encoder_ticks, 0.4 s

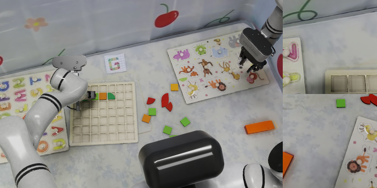R joints 52 68 -119 -34 -90 -92 59, 374 -380 132, -6 16 -98, 94 35 0, 30. L joints -63 -93 142 55 110 58 -213, 456 153 25, 25 -6 -97, -22 -97 0, 23. Camera -47 97 1212, 36 -11 -93, -28 -96 0
2643,2819,695,1666,1024,1006,2725,30,1328,989,3660,2671,3303,2707,-372,23

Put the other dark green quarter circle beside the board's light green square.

2643,2819,695,1666,1024,1006,2725,30,1320,972,3658,2641,3299,2701,-357,19
